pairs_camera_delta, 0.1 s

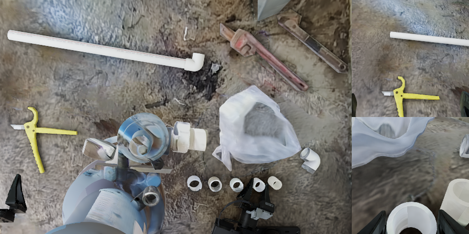R 266 219 1067, 33 -91 23, 93 36 7, 48. L -413 145 757, 0 -89 46, 100 1 1, 98. Camera 1060, 4 10 -99

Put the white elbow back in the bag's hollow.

R: grip=+1 | L: position x=+0 y=+0 z=+0 rotation rx=+0.1 ry=+0.0 rz=+0.0
